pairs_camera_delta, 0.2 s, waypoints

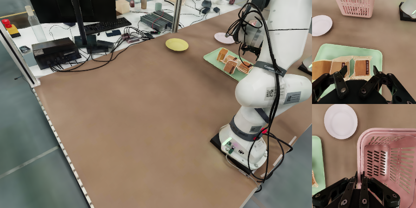R 856 -558 1393, -8 65 75, 77 -44 46, 18. L 647 -322 1211, 21 38 90, 74 54 -40, 88. Camera 766, 8 -65 -76

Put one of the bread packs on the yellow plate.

R: position x=+3 y=+1 z=-1 rotation rx=-0.1 ry=+0.2 rz=-0.1 grip=-18 | L: position x=-1 y=+7 z=+5 rotation rx=+0.1 ry=-0.2 rz=+0.1 grip=-1
